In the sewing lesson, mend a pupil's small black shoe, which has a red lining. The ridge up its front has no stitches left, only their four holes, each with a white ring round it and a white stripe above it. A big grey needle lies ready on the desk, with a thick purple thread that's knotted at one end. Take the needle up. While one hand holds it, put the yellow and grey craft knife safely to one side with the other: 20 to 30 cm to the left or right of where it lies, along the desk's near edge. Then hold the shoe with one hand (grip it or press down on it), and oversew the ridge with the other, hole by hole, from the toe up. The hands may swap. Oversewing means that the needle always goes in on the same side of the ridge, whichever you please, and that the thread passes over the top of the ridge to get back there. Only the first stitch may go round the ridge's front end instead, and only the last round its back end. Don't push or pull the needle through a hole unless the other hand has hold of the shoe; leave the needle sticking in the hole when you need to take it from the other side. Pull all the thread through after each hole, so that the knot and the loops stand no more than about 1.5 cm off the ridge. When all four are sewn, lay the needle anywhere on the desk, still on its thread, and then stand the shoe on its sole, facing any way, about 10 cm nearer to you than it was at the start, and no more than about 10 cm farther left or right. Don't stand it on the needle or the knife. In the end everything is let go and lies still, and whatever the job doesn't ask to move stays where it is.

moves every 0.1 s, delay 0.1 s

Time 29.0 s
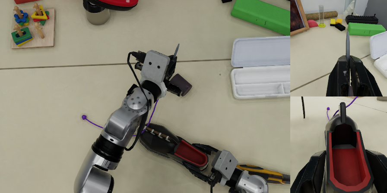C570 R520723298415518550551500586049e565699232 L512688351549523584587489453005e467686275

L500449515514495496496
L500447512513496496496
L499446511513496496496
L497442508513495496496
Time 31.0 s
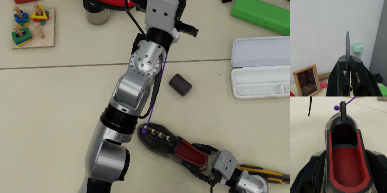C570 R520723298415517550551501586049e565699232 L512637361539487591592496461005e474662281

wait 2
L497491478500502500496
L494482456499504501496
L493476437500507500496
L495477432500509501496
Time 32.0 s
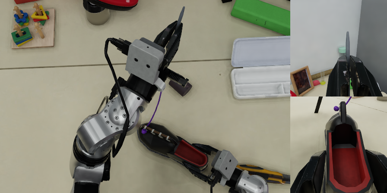C570 R520723298415518550551501586049e565699232 L506626323556480581582499443005e465671281

L474510438504516501496
L471518441503515502496
L470526443502515503496e410519468
L471528442500516503496e366508422
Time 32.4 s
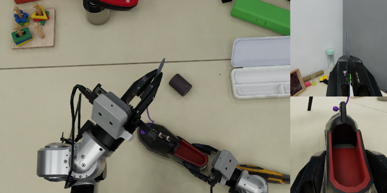C570 R520723298415518550551501586049e565699232 L495630305565477572575504434005e455675273

L484538453495514502496
L498541460491516499496e455516428
L496545480488509498496e491531457
L490553497487500504496
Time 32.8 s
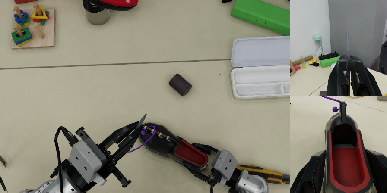C570 R520723298415518550551501586049e565699232 L491648291575490565565499424005e429682250

L492559506486497505496
L491566510483495507496
L492570511482494509496e509523471
L492573509481495510496e508518472
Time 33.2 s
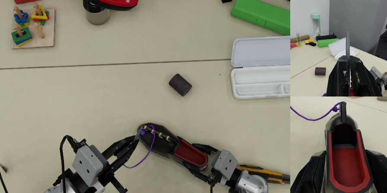C570 R520723298415518550551501586049e565699232 L490672293573509567568489427005e432693239

L492573509481495509496
L492573508481496508496
L494571509479496510496
L497568507477496511496
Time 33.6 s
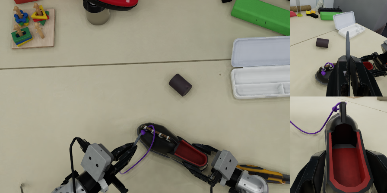C570 R520723298415518550551501586049e565699232 L489694296569529566572481433005e435697236

L501559505475496511496
L503551504474496510496
L506545501473497509496
L507544498472498509496
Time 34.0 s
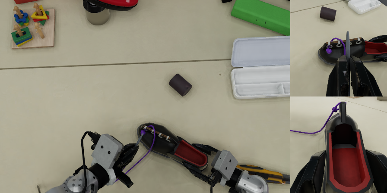C570 R520723298415518550551501586049e565699232 L490707299563549560576475440005e438698242

L507542497472498509496e511498527
L507540497473498509496e509495526
L504529494480499506496
L501518493488499502496
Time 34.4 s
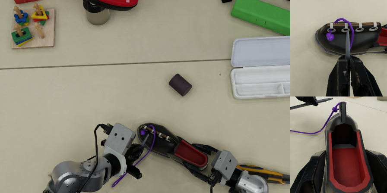C570 R520723298415518550551501586049e565699232 L493718300556569546580469449005e441698251

L499508494494500500496
L499504496497499499496
L499504496497499499496
L499503497
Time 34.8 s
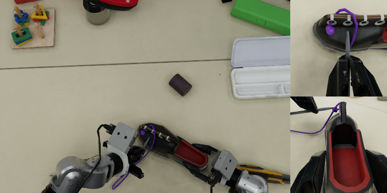C570 R520723298415518550551501586049e565699232 L493720299556571543580467450005e441698252

L500501498
hold
hold
hold
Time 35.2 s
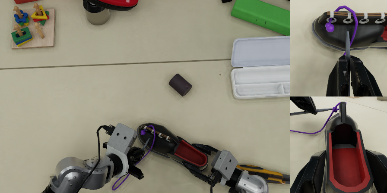C570 R520723298415518550551501586049e565699232 L493720299556571543580466451005e441698251

hold
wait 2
L502500503
L504500506
L506500510
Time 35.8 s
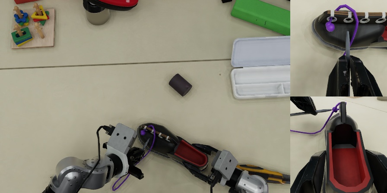C570 R520723298415518550551501586049e565699232 L494720299557571542580465451005e442698252

L507500511
L507499512
L507499512
L507499512503501499496
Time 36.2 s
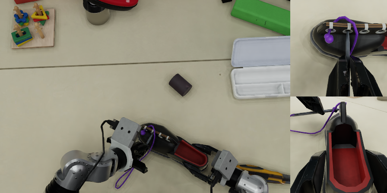C570 R520723298415518550551501586049e565699232 L496720303556571542580465451005e444698255

L506500510505501498496
L506499511506501497496
L506498510506500497496
L506498509506500498496
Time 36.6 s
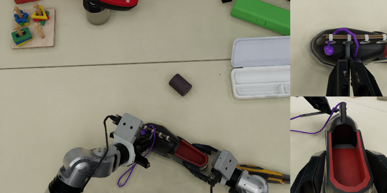C570 R520724298416518550551501586049e565699232 L498720306559567545579465449005e445698256

L505498509506500498496
L504498508505501498496
L503499505503500499496
L501499503
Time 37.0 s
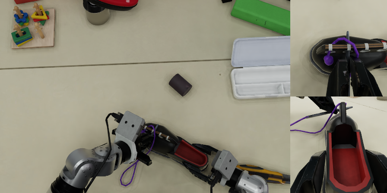C570 R520724298416518551552501586049e565699232 L499720308560564547578466447005e445698256

L501498502
L501498502
L501498502501500500514
L500499501501500500513
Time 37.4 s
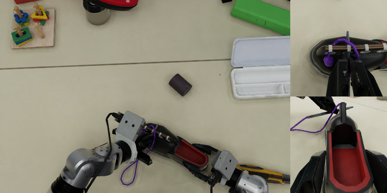C570 R520724298415518550551501586049e565699232 L499720308560564548578466447007e445698256

L500499501501500500509
L500498501
hold
hold
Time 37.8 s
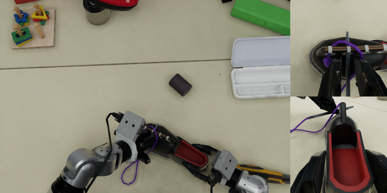C570 R520724298415518550551501586049e565699232 L499720308560564548578466447016e444698254

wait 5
L493502490504498497500
L487504480507496495500
L483504472510494493500
L485500473512494493500
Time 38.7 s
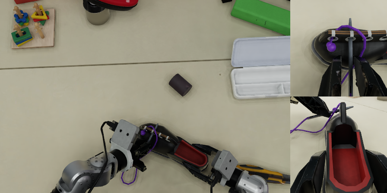C570 R520724298415518550551501586049e565699232 L495722302560559554579466449016e442700247

L491497484509496495500
L498495495506499498500
L502497499
L501502497
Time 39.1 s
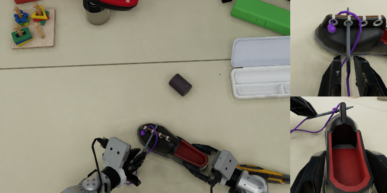C570 R520724298415518550551501586049e565699232 L493721299560552561580467449016e439701237

L501503497499501500484
L500503497498501500484
L500504497498500500495
L500503497
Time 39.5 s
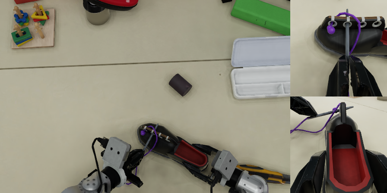C570 R520724298415518550551501586049e565699232 L493720299560551561580468449004e439701237

L500503498
L500502498
L499499498494502503496
L498496498489503507496
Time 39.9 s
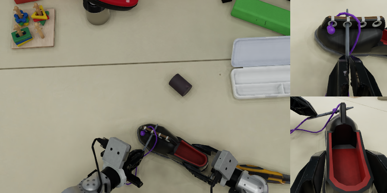C570 R520724297415518550551501586049e565699232 L493721299559555559580467450004e439700240

L503495505490503506496
L508497511494501502496
L512498516
L513498518
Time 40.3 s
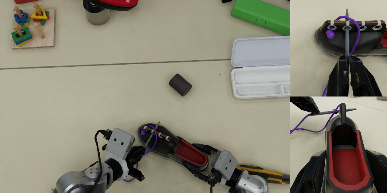C570 R520724298416518551552501586049e565699232 L495719303558561554581467451004e442700247

L513498519
L514498520
L509498513
L505499506
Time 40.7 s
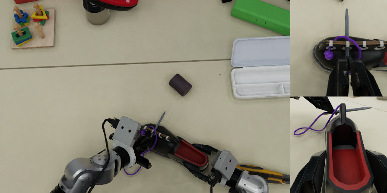C570 R520724298416518551551501586049e565699232 L498719308558561554581467452005e444700252

L502498502
L503497502
L503497502501501500514
L503497502501501500513
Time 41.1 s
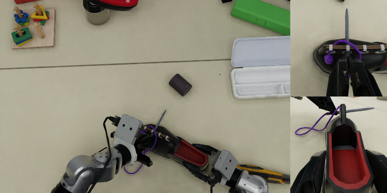C570 R520724297415518550551501586049e565699232 L498719308558562553581466451011e445700253

L502497501501501500510
L500498502
L499498502
L499498502
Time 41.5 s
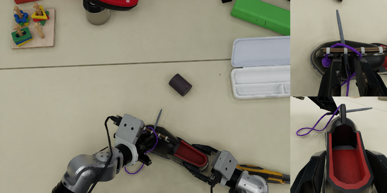C570 R520724297415518550551501586049e565699232 L499719308558561553580467450016e445699254

L499485508500499501500
L499473515498499503500
L504479517496499504506
L507495513494500504506
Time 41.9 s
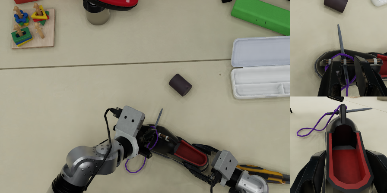C570 R520724298415518550551501586049e565699232 L499711313556562554581469450019e447697259

L507507511494499505500
L505507509496500505500
L504508506497500503500
L502509504
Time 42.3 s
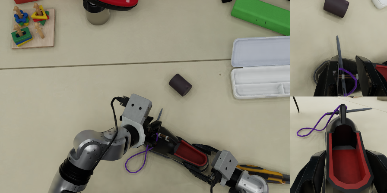C570 R520724298415518550551501586049e565699232 L501713317554568551583470452022e451694265

L504509503
L504507503
L505507503
L504505503
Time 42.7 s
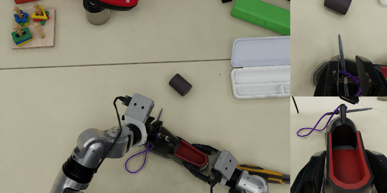C570 R520724298415518550551501586049e565699232 L503716317553568550583470452022e452694265

L502504502
hold
hold
hold
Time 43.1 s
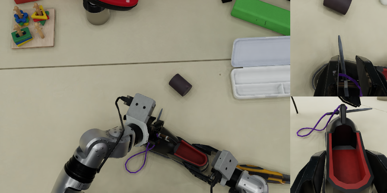C570 R520724298415518550551501586049e565699232 L503717318553568550583470453022e453694266

hold
L500503501497496502500
L499507502494493504500
L499509501491492504500
L498509502491491505500
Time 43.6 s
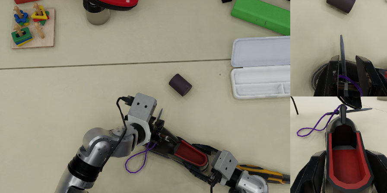C570 R520724298415518550551501586049e565699232 L503719319546574549588471461022e455695266

L499506500494494503500
L499503499497498501500
L499500499499500500478
L500500499499501500478
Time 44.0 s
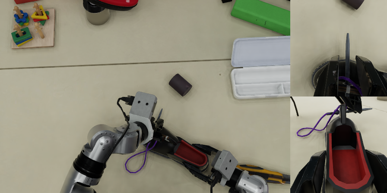C570 R520724298415518550551501586049e565699232 L503720319543576548589471466010e457695267

L500500499499501500490
hold
hold
hold
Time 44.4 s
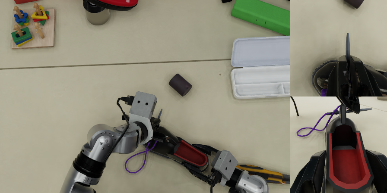C570 R520724298415518550551501586049e565699232 L502721319543577547589471466005e457694267

L502499499501505500496
L503499499502509499496
L504499499503512500496
L504500498503512500496
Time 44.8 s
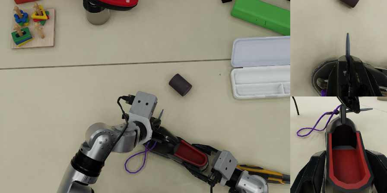C570 R520724298415518550551501586049e565699232 L503720318548575545586470458005e456693268

L507500506502508500496
L511500515501504500496
L513499522
L513500523
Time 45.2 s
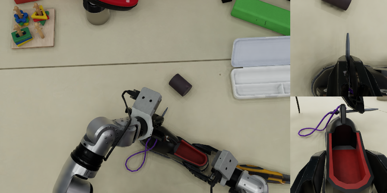C570 R520723298416518551551500586049e565699232 L506720322551575542582471451005e457688272

L513500523
L513500523
L508501515
L502502508
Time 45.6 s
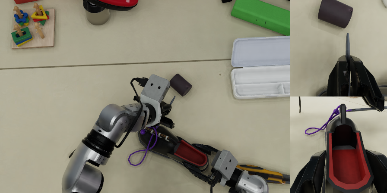C570 R520724298415518550551501586049e565699232 L511719328552575541582470451005e462683276

L499501503
L500500502
L501494505509498498496
L502488508516497495496
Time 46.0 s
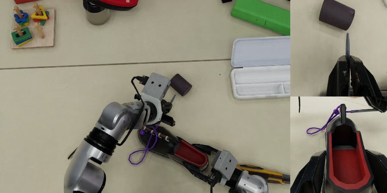C570 R520724298415518550551501586049e565699232 L510720329552573544582471451005e461685275

L504480513521496492496
L504473518523495492496
L506468523523494493496
L507466525523493494496
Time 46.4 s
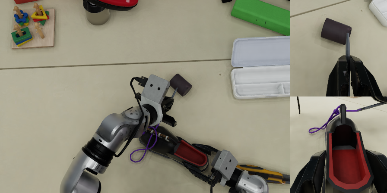C570 R520724298415518550551501586049e565699232 L512713333554558561583476449005e460688273

L508462528522493495496
L509458529522493495496
L508452529521493495496
L506449529521492495496
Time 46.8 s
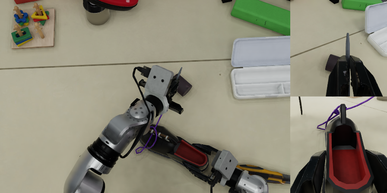C570 R520723298415518550551501586049e565699232 L515700343551538577586484451005e463687274

L504446527519492496496
L502443526519492496496
L500441521517493496496
L499440517516493496496
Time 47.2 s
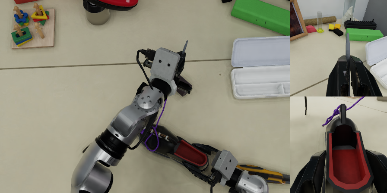C570 R520723298415517550551500586049e565699232 L517682351546519586589491454005e467681277

L498441515515493496496
L499441514514493496496
L500451514511495497496
L500462514507496498496
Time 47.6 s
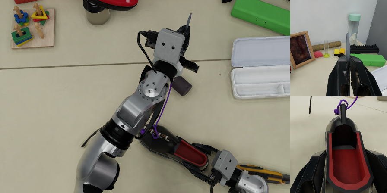C570 R520723298415518550551501586049e565699232 L517661357540503591591495460005e471672280

L501475513504498500496
L502481512
L500489508
L499495505
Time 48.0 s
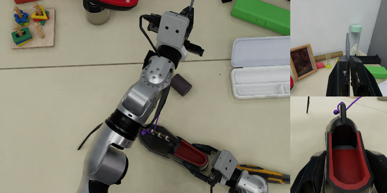C570 R520723298415518550551501586049e565699232 L518656360540502592592495460005e475666281

L499497501
L500495500
L501494499
L500494500
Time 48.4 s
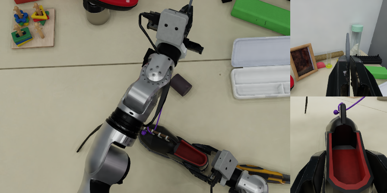C570 R520723298415518550551501586049e565699232 L517656361539502592592495461005e475665281

L500494499
L500496500
hold
hold
